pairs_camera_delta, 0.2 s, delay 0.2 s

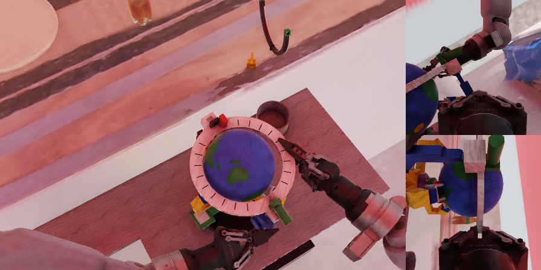R 153 16 831, -75 -61 26, 3 -42 -91, 8. L 141 188 836, 92 -30 25, 30 95 6, 0. Camera 882, 0 -46 -89

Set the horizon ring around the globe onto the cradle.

R: position x=-2 y=+3 z=+5 rotation rx=+0.0 ry=-0.1 rz=-0.3 grip=-8
